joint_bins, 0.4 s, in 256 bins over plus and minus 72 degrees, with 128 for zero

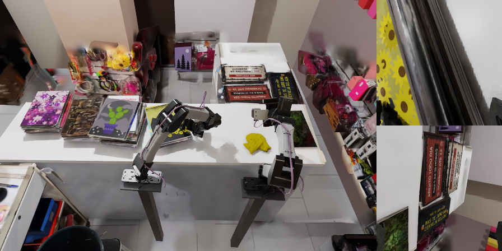R joints -10 53 46 -27 -21 -103, 310 -303 262, 83 21 -51, 50 13 86, 90. L joints -51 129 91 -66 -40 -50, 317 95 52, 38 55 -74, 3 -81 -59, 89. Camera -588 28 1178, 64 5 -77, 7 -100 0

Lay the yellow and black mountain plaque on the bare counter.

128 128 128 128 128 128 255 115 137 144 111 129 114 254
